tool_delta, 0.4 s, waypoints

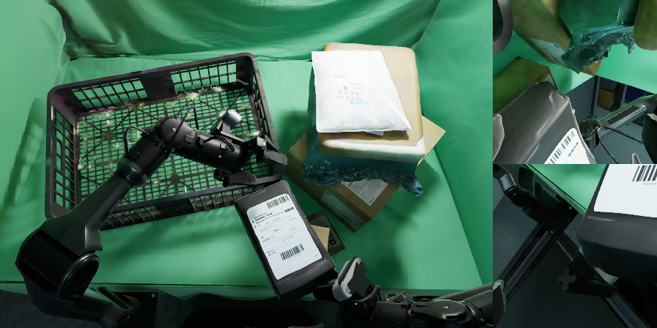R 100 646 -3, -79 61 9, 53 59 62, 100. L 27 638 267, 82 56 -8, 57 -82 7, 100. Camera 886, -2 92 40, 100 2 0

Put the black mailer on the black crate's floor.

R518506509500500498500 L476505508499499501500
